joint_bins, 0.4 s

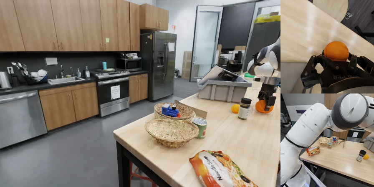R joints -35 46 -28 -76 24 115 -110, 422 -598 29, -1 1 -100, -69 72 2, 83. Camera 71 502 400, 84 -44 -31, -47 -88 0

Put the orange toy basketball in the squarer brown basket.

128 128 128 128 128 129 128 124
